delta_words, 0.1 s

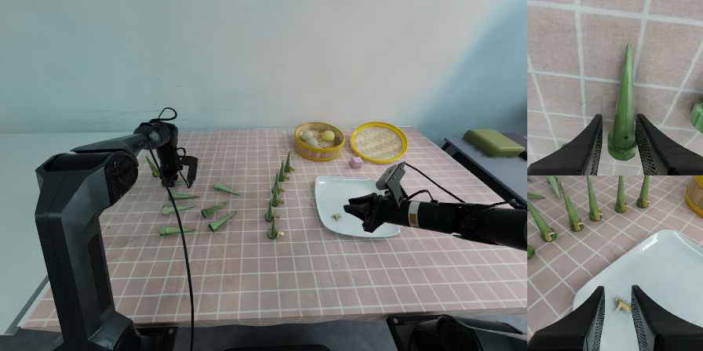R 243 414 280, -56 60 57, 71 1 70, 23. L -341 492 444, -28 96 3, 11 7 -99, 29. Camera 515, 0 72 69, 100 0 0

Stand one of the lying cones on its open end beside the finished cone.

R right 0 tipaway 0 open 1 L right 2 down 7 near 3 tipnear 1 close 3
